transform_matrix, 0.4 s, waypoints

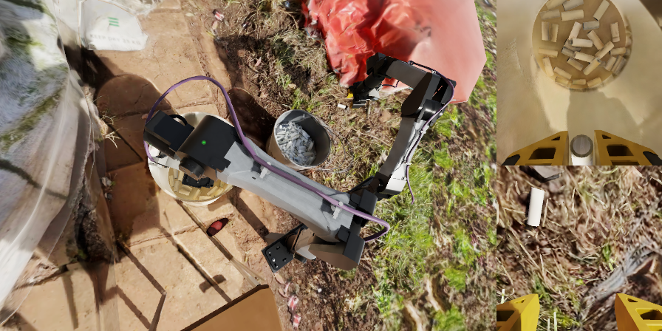R 381 -480 212, -5 -12 -99, -91 42 0, 47. L 334 355 419, 13 -7 -99, 74 -65 15, 13. Camera 218 422 930, 13 -33 -93, -48 -85 24
right matrix: -0.416 -0.908 -0.055 0.381 -0.900 0.419 -0.120 -0.480 0.132 -0.001 -0.991 0.212; gripper: 0.047
left matrix: 0.658 0.742 0.130 0.334 0.752 -0.655 -0.073 0.355 0.031 0.146 -0.989 0.419; gripper: 0.013

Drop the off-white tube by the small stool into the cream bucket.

right matrix: -0.607 -0.793 0.054 0.397 -0.788 0.593 -0.165 -0.529 0.099 -0.143 -0.985 0.181; gripper: 0.048
left matrix: 0.672 0.736 0.083 0.359 0.739 -0.673 -0.027 0.345 0.036 0.080 -0.996 0.390; gripper: 0.000
